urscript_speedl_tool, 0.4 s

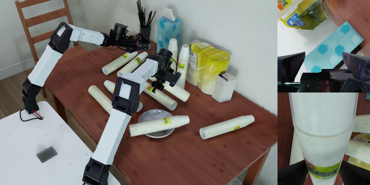R 125 860 1114, 23 84 49, 52 -53 66, 46. L 36 813 1394, 90 33 30, -44 75 49, 79. Camera 988, 0 64 77, 100 0 0

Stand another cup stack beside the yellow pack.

speedl(in_tool([-0.079, 0.053, -0.005, -0.19, 0.15, 0.68]), a=5) # right
rq_move(173) # right
speedl(in_tool([0.000, 0.000, 0.000, 0.00, 0.00, 0.00]), a=5) # left
rq_move(23) # left
